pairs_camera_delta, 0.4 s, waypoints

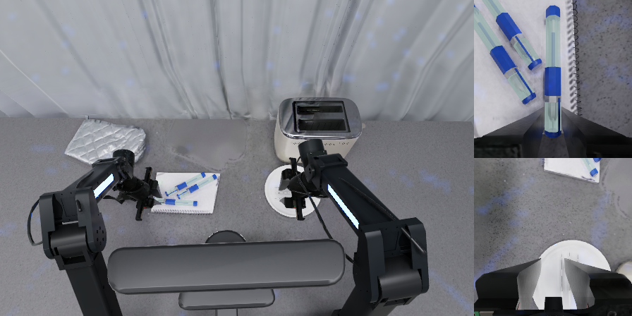R 131 108 840, -36 36 86, -3 -93 37, 31. L -255 140 944, 36 44 83, -7 89 -45, 18. Camera 929, -2 -47 -89

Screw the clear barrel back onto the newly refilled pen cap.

R: position x=+0 y=+0 z=+0 rotation rx=+0.0 ry=-0.1 rz=+0.3 grip=+1 | L: position x=+2 y=+8 z=+9 rotation rx=-0.9 ry=+0.4 rz=-0.8 grip=-18
